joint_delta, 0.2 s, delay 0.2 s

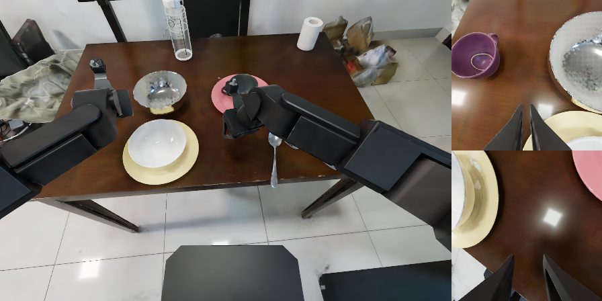R joints -41 18 63 -89 -63 -27 67, 545 13 77, 11 43 -89, 49 -81 -33, 33. L joints 34 -43 -55 97 46 58 -51, 613 336 114, 62 27 -73, 28 -95 -12, 9. Torso joints 60. Base. Camera 218 26 548, 50 0 -87, 0 -100 0

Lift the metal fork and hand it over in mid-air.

R500550500478507549507502 L475500435570408538520499 B500500500
